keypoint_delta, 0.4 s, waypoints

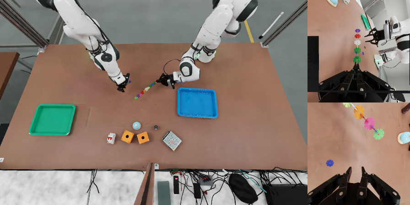R -272 966 469, 8 98 -18, -8 -18 -98, 38. L 19 947 534, -88 46 11, -38 -82 42, 2. Camera 1043, -1 94 34, 100 1 0

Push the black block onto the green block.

R455506548501498513463510531 L495464535531556465533539462
